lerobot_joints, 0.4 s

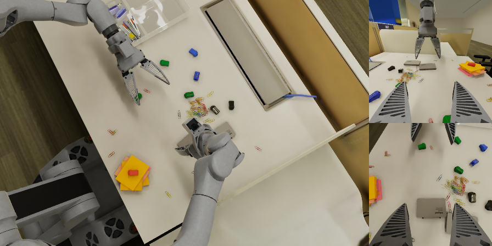R joints 33 -46 -101 -89 27 -22 61, 512 -86 68, -8 36 -93, 97 22 1, 118. L joints 12 64 72 -74 -54 -25 -61, 472 124 78, 13 -92 -37, -99 -14 0, 119. Camera 364 -300 1330, 12 21 -97, 88 -48 0
{"right_j1.pos": 33.0, "right_j2.pos": -45.7, "right_j3.pos": -100.8, "right_j4.pos": -89.2, "right_j5.pos": 27.0, "right_j6.pos": -21.5, "right_j7.pos": 61.3, "right_grip.pos": 98, "left_j1.pos": 12.1, "left_j2.pos": 64.0, "left_j3.pos": 71.7, "left_j4.pos": -73.6, "left_j5.pos": -53.5, "left_j6.pos": -25.2, "left_j7.pos": -60.7, "left_grip.pos": 99}

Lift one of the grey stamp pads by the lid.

{"right_j1.pos": 32.3, "right_j2.pos": -44.7, "right_j3.pos": -101.4, "right_j4.pos": -87.7, "right_j5.pos": 26.8, "right_j6.pos": -20.3, "right_j7.pos": 60.7, "right_grip.pos": 92, "left_j1.pos": 12.2, "left_j2.pos": 64.0, "left_j3.pos": 71.8, "left_j4.pos": -73.5, "left_j5.pos": -53.6, "left_j6.pos": -25.2, "left_j7.pos": -60.6, "left_grip.pos": 100}
